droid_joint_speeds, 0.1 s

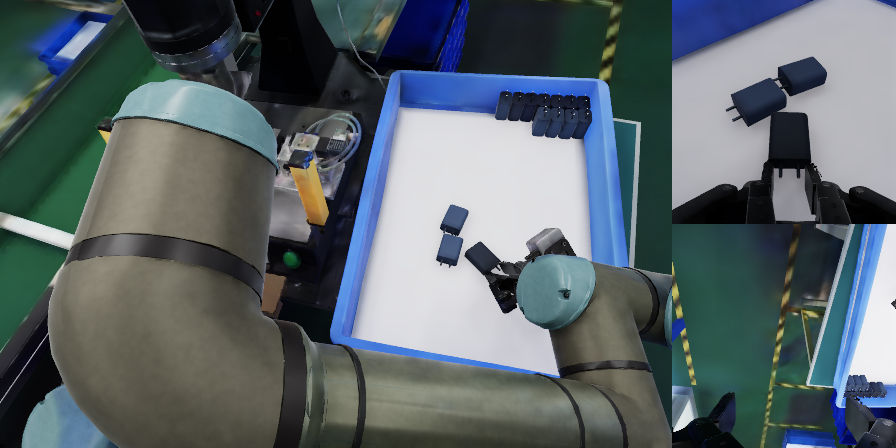R joints 46 -127 110 -95 -70 -41, 375 -437 422, 49 0 -87, -3 100 -1, 87. L joints 15 -53 86 -97 -60 48, 405 -93 37, 38 50 -78, 77 -63 -3, 28. Camera 76 -3 740, 44 26 -86, 28 -95 -14

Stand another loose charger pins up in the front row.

[0.00, 0.00, 0.00, 0.00, 0.00, 0.00, 0.00, 0.00, 0.00, 0.00, 0.00, 0.00, 0.00, 0.71]
